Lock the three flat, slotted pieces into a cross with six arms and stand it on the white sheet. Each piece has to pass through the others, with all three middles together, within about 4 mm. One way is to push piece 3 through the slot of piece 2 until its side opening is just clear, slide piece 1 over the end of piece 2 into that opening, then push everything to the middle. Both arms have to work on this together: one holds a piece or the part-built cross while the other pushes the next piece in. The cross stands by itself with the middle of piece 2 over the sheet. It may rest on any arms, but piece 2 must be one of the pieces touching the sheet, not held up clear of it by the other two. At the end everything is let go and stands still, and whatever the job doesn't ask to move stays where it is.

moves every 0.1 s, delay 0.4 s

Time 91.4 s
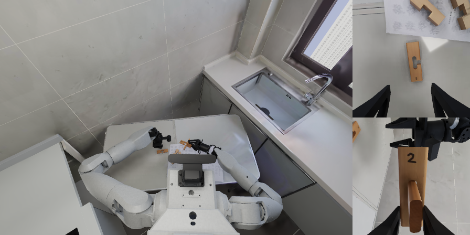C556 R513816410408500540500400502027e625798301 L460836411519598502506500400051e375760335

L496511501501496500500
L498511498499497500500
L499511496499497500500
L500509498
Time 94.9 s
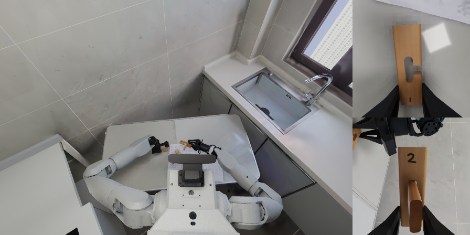C556 R513816410408500540500400502027e625798301 L455859410517598505516502401027e378769329

L501506493
L501506493
L501506493
L501506493
L501506493
L501506493
L501506493
L501506493
L501506493
L501506493
L502496492
L503487491
L506474489502498495490
L507463495507495489490
L504464493509492486490
L505474484508492486490
L510481477507493485490
L516481475507494484490
L517480478508493485490
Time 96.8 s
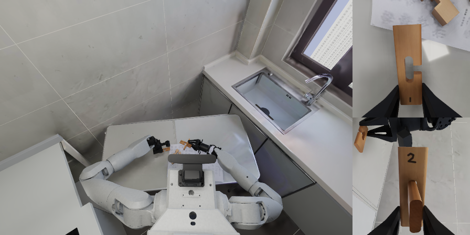C556 R513816410408500540500400502027e625798301 L461846408531594513522506403027e373767323

L517479479509493485490
L519481478508493485490
L520483477508493485490
L521485479508493484490
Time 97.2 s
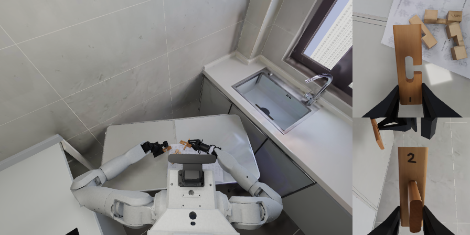C556 R513816410408500540500400502027e625798301 L466839401547585525533510406027e368766312

L523485480508493484490
L523487482508493484490
L524486484509493484490
L523489487509493484490
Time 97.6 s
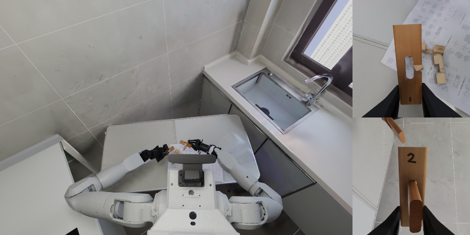C556 R513816410408500540500400502027e625798301 L476830393562566543547512413027e364765301

L525489489509493484490e513524480
L525491493509493484490e517529481
L526492494509492482490
L525497497508493482490
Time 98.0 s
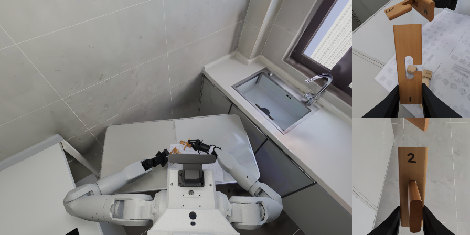C556 R513816410408500540500400502027e625798301 L483825388569547555558511419027e364767294

L520499502508493484490
L512499504506495491490
L509498506505496492490
L507498508506496491490
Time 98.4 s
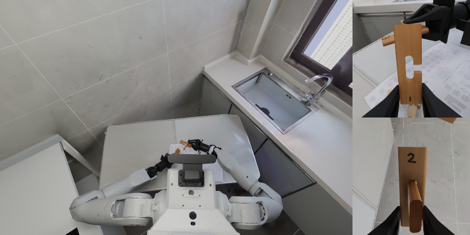C556 R513816410408500540500400502027e625798301 L494821385571520568569505427027e371778287

L505499508504496493490
L506500505502499497490
L505498506
L504497508
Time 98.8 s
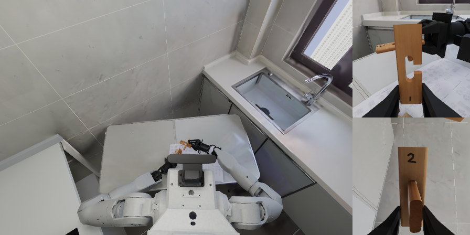C556 R513816410408500540500400502027e625798301 L498822387568505574574500432027e377786284

L505497509
L506496509
L504496507
L502497505
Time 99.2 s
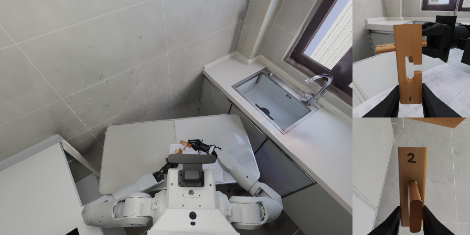C556 R513816410408500540500400502027e625798301 L499823388567502575575498433027e381790284

L500497503
L500497503
L500497502
L500497502
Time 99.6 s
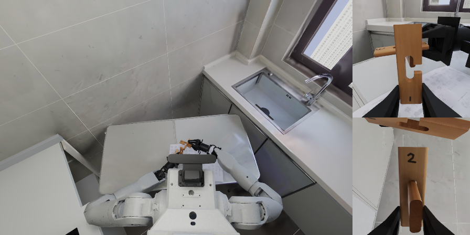C556 R513816410408500540500400502027e625798301 L501823390567502575575498434027e383791285

L500498502
L500498501
hold
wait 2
L503499503499499501490
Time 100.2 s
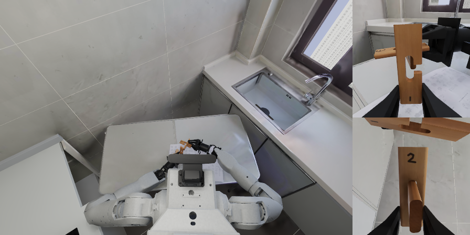C556 R513816410408500540500400502027e625798301 L501822391567501575575499433027e383791285

L505499505
L506497505499499500490
L506497505
L505500505
L506500506
L506501505
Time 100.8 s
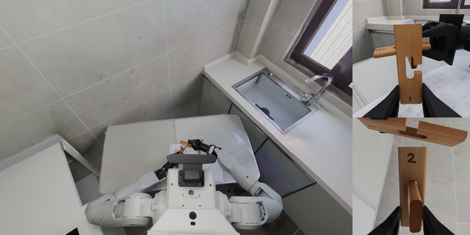C556 R513816410408500540500400502027e625798301 L502822392566503575575500434027e384792286

L504501503
L502500502
hold
hold
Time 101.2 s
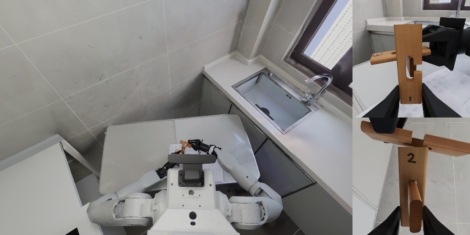C556 R513816411409500540500400502027e625798301 L504822394566503575575499434027e385793287

hold
L504500499499500498490
L507500497
L509500495
L509500494
L506504495
L505507497
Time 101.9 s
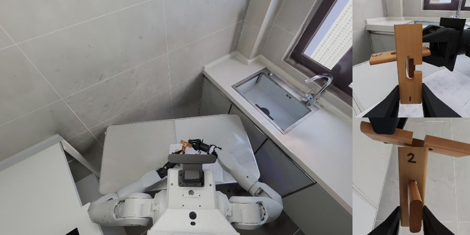C556 R514816411409501541500400502027e625798301 L505822394566503575575498434027e386794287

L505509498501500499490
L505509498502498499490
R498498499 L505508498
R498497498 L505505499502496499490
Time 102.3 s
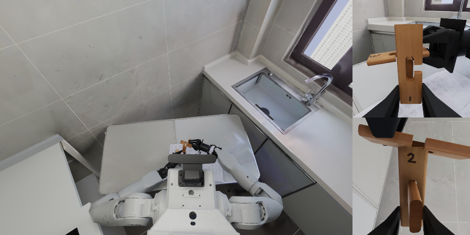C556 R514816411409501541499400502027e626798301 L506822394565502576576498435027e388795287

R498497498 L505503502505494499490
R497498497 L506502504506492497490
R498499498 L505503502502495498490
R499501498 L504505499
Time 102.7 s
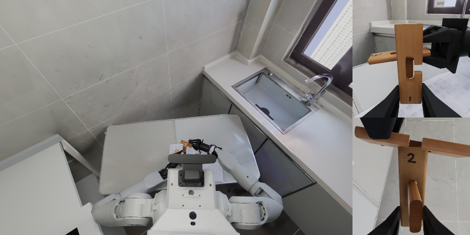C556 R515817412409502542499400502027e626798301 L507824395562498579579500438027e391798286

L503504497
L502504497
L502504497
L502504497
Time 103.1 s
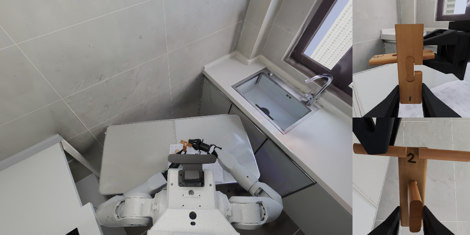C556 R514816411409501541500400501027e625798301 L507823397555492583584500445027e395801285

L502503497
L502503498
L502502498
L501501498
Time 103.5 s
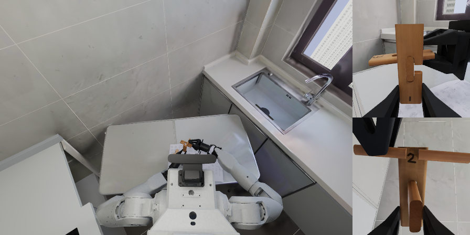C556 R514816411409501541500400502027e625798301 L507823397555492583584500445027e395801285

L501501498
L501501499
L502501499
L501501499
L501501499
L501501499
L501501499
L501501499
L502500502501497499490
L502498504502493498490
L502497507504491497490
L502496509505492496490
R503501504 L501498508502496496490
R504503505 L501499505499499495490
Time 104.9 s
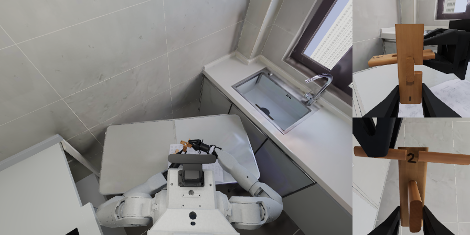C556 R514816411409501541499400502027e625798300 L508824397552492585585501448027e397802285

R504502505 L502497506499501495490
R503502504 L502496508499500495490
R502500503 L503496509500499496490
L503495509501499497490
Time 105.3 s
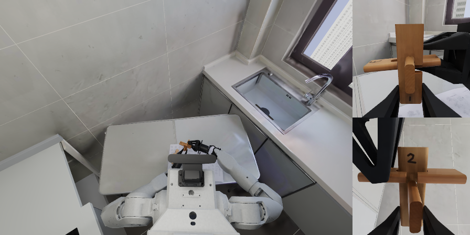C556 R513816409408501539500400502027e625798300 L509824399547488587588498452027e402806284

L503495510
R499499498 L502495510
R498500496 L502496510501498499490
R497500495 L502496511
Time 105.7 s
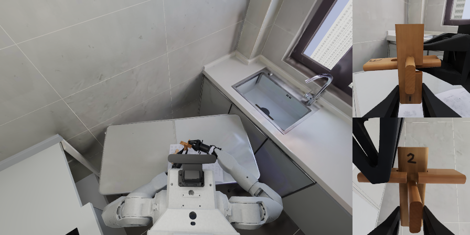C556 R514817410409502541499400502027e625798300 L510824401548488587587495451027e403806285

R496500494 L502496510501497500490
R495499495 L502496510501497501490
R494500493 L502498511501497501490
R494500493 L501498510
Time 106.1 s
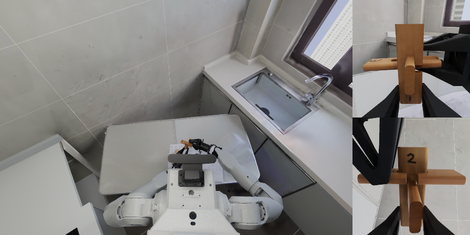C556 R515817412409502542499400502027e626797301 L512824403548487587587496451027e405807287

R500499502 L500497505
R501499502 L500497503
L499497502
L499497503
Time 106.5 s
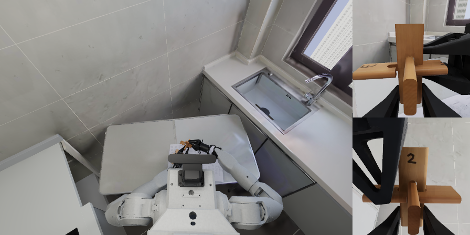C556 R514817410409501540500400502027e625798301 L513824406546487588589497454027e407808288

L499497502
L499497502
L499498502
L499498502
L499498501
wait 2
L500499501500499500524
L500499501500500500524
L499500500500500500522
R506505505 L498499500501500500505
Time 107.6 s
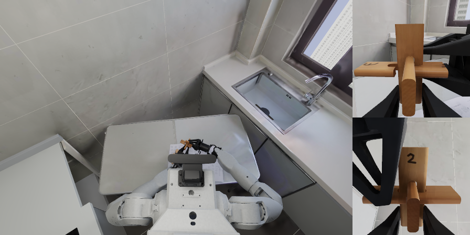C556 R514816411409501541500400502027e625798301 L513823406545487588589497454027e408808288

R507505506 L498500500
R505504504
R503503503
R503502502 L494499491
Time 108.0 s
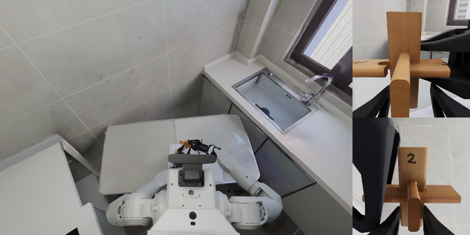C556 R512814409408499539502400501027e625798301 L513824406545488588589497454049e408809289

R502501502 L491499482
R502502501 L486498474500501501500
L482502472498501502500
R500498500 L481502478497507508500
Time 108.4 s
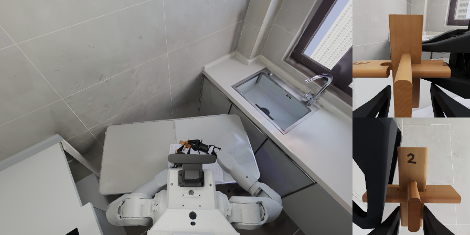C556 R512815410408500539501400502027e625798301 L513824406545487588589497454049e407808288

R499498500 L484500486495512513500
L483496494495514516500
L481491500497513515500
L484491502496513514500e468471513
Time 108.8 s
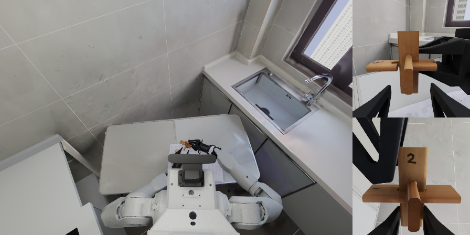C556 R513816410408501540500400502027e625798301 L508822396549489586587499450049e398803284

L485492503496513515500e472472514
L487491505496513515500
L487490507496513514500
L487490510496513514500
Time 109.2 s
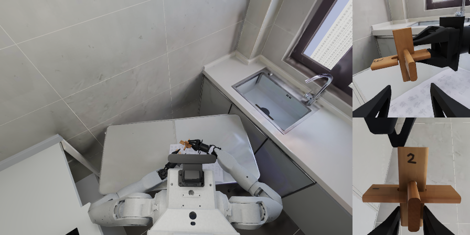C556 R513816410408501540500400502027e625798301 L503821394566506575574512433049e384792288

L488490511496513515500
L490489513496513515500
L491488514497513514500
L494489514497513514500
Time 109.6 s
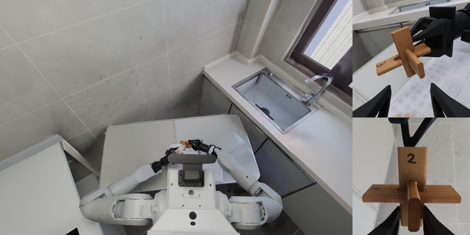C556 R513816410408501540500400502027e625798301 L500818395576522561558520421049e376784294

L494490515496513514500
L495490517497513514500
L496490519497512514500
L499491518497512514500
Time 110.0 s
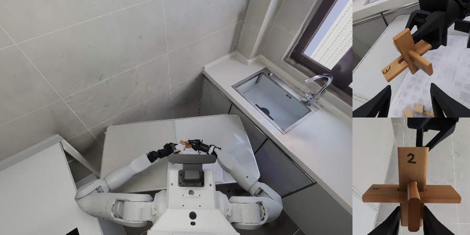C556 R513816410408501540500400502027e625798301 L497814398580541543536524410049e372776304

L503490517497513513500
L504490516497514513500
L504491517497513514500
L505492517497513514500
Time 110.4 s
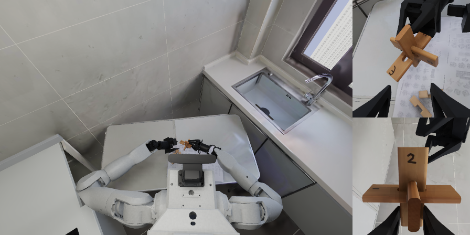C556 R513816410408501540500400502027e625798301 L495812402577559525513523404049e373772316

L507493516497514514500
L508494515496514514500
L509494514496514514500e527493540
L510495513497513513500e528493538
